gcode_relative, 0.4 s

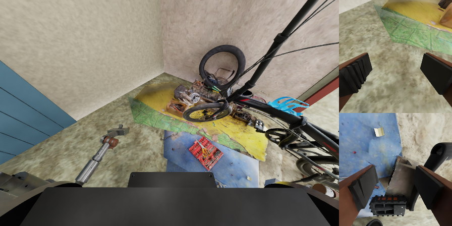R 174 -652 176, -1 -1 -100, -68 -74 1, 51. L 651 455 220, 73 0 -68, 1 -100 1, 72. Base. Camera 154 0 1004, 66 2 -75, 0 -100 -2

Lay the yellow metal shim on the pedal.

T1 G91 G1 X77.5 Y-13.0 Z-68.2 A0.4 B-0.1 C6.6 S67.9
